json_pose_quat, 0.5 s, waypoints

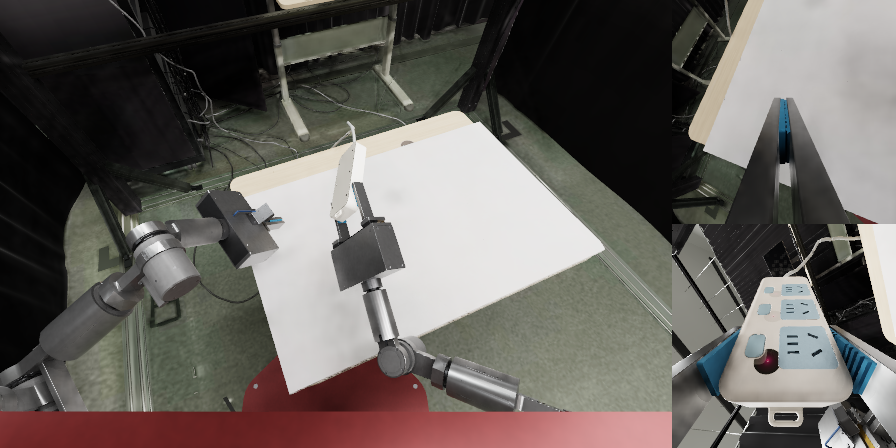R 436 -23 185, 95 24 21, 7 50 -87, 69. L 440 130 90, 54 -41 -73, -77 -59 -23, 0. Base. Camera 62 0 687, 53 0 -85, 0 -100 0
{"right": {"position": [0.436, -0.023, 0.185], "rotation": [0.712, -0.389, 0.492, -0.317], "gripper": 0.069}, "left": {"position": [0.440, 0.130, 0.090], "rotation": [0.056, 0.816, -0.447, 0.362], "gripper": 0.000}, "base": [0.000, 0.000, 0.000]}

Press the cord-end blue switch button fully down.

{"right": {"position": [0.433, -0.022, 0.134], "rotation": [0.467, -0.645, 0.373, -0.477], "gripper": 0.054}, "left": {"position": [0.440, 0.129, 0.090], "rotation": [0.054, 0.817, -0.447, 0.361]}}
